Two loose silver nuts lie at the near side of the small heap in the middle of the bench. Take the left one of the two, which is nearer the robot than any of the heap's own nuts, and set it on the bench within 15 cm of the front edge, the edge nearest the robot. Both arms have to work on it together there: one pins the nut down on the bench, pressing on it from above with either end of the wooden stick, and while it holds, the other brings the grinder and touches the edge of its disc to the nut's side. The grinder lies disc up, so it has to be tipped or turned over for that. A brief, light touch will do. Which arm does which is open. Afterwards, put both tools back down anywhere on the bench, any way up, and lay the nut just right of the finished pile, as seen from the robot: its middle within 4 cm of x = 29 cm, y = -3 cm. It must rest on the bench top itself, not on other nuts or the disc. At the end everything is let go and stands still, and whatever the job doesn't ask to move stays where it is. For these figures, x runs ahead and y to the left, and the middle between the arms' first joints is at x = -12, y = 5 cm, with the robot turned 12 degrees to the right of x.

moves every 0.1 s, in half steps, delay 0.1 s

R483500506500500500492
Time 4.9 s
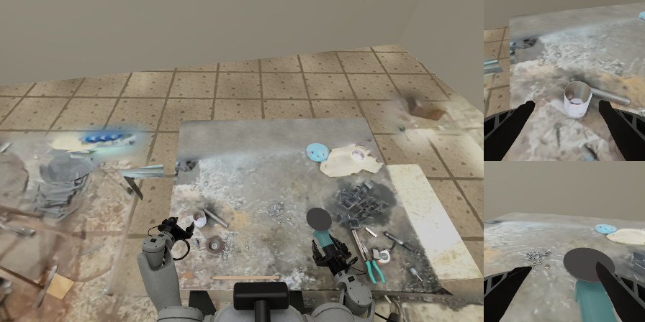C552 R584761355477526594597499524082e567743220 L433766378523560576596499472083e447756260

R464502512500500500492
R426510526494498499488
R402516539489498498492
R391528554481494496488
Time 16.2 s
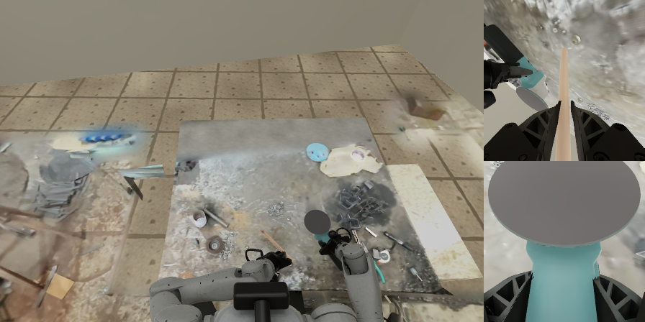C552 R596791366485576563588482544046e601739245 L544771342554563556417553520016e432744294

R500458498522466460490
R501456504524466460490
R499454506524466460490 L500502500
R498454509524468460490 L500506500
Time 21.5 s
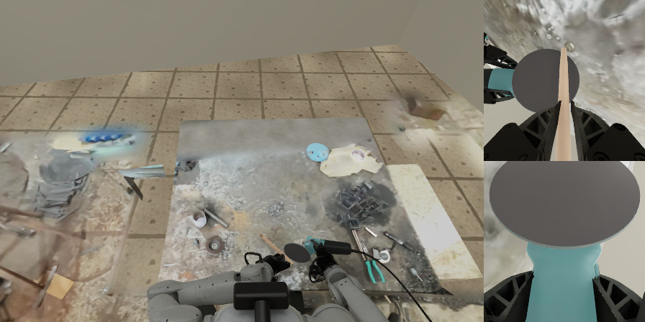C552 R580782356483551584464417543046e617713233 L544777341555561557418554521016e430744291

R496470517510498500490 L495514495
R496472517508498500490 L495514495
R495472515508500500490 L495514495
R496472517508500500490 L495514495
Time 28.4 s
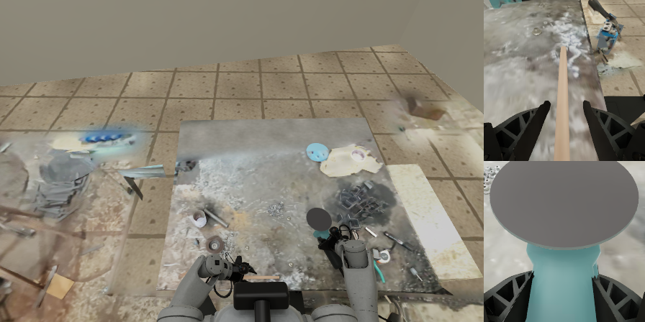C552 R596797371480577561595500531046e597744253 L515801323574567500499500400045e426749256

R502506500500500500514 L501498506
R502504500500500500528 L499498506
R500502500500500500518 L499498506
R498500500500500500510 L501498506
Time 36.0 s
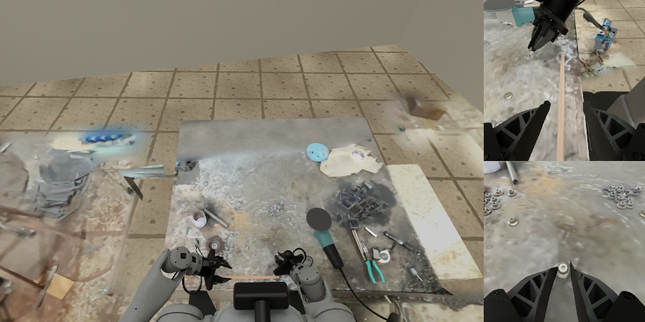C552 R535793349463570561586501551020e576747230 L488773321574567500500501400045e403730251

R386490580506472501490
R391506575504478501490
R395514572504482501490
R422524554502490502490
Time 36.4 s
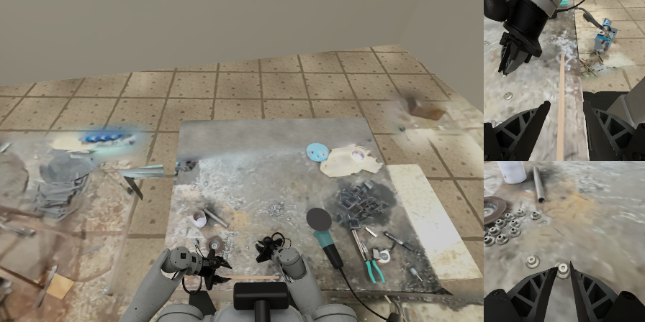C552 R513795362453569555576500565020e574754251 L488773321574567500500501400045e403730251

R447526540
R474524524
R487514515
R498504511502500500518e486502501
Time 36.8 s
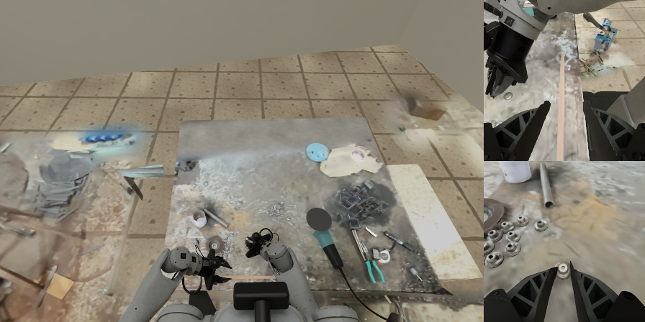C552 R504801368451568554574501567020e567757259 L488773321574567500500501400045e403730251

R501500506502500500518e487502499
R503500503500502500513
R505500505
R507500505
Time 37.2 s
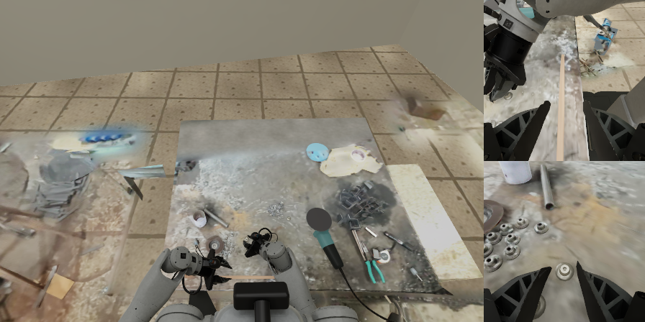C552 R503801368450568554574500568036e566757259 L488773321574567500500501400045e403730251

R507500505
R507500505
R507500505
R507500505
R505500505
R505500503
hold
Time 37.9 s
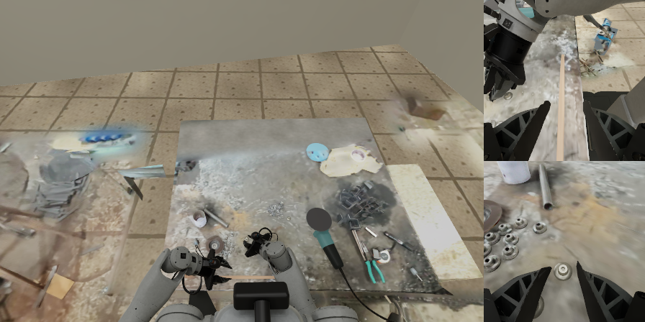C552 R503801369451568554574500567036e566757259 L488773321574567500500501400045e403730251

hold
R507468496
R510436492
R522402477
R536392459
R535418462
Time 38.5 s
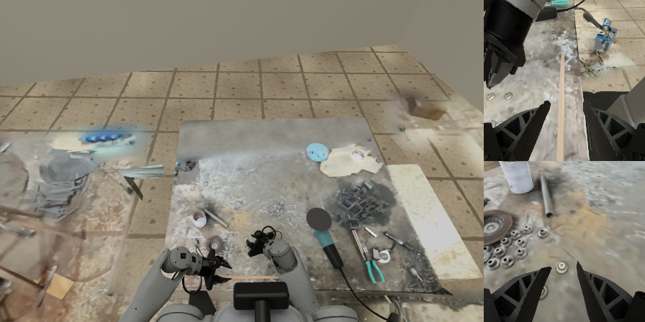C552 R508789365452570553575501567036e569756257 L488773321574567500500501400045e403730251

R522444471
R509474484e502498481
R501486496e494500489
R494490499
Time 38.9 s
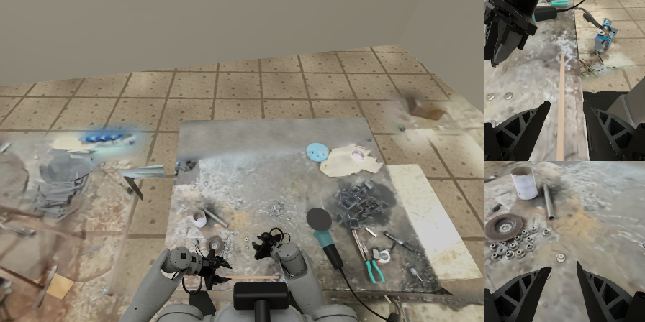C552 R513781360452569554575500567036e574755253 L488773321574567500500501400045e403730251

R494490501
R494490501
R494492501
R494492501
R494490501
R494490501
R494492501
R494492501
R494492501
R494490501
R494490501
R496492501
R496494501
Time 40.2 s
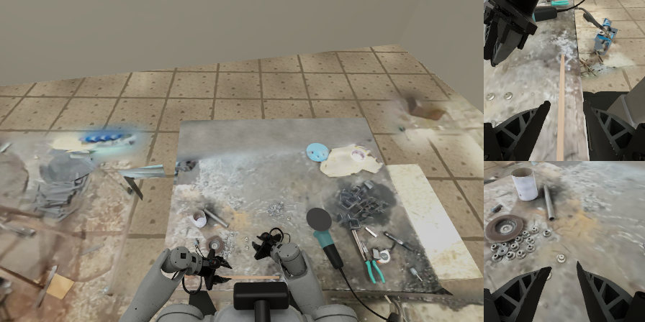C552 R513781360452569554575500567036e573755253 L488773321574567500500501400045e403730251

R496494501
R496496501
R496496501
R496496501
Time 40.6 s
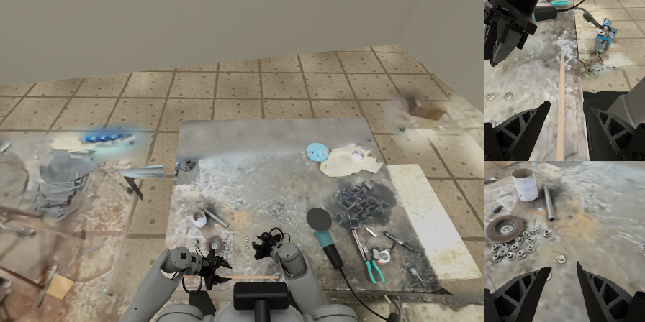C552 R512780360451569554574500567036e573755253 L488773321574567500500501400045e403730251

R498496500
hold
hold
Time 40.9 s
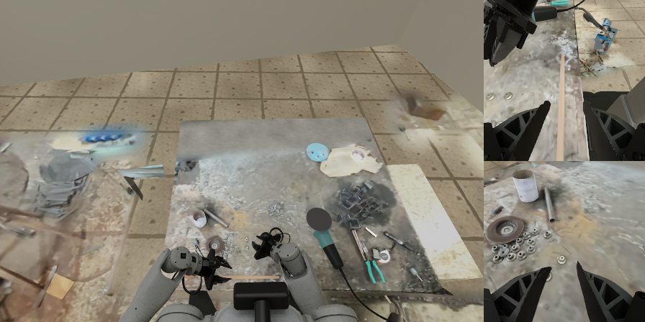C552 R512780360451568554574500567036e573755253 L488773321574567500500501400045e403730251

done
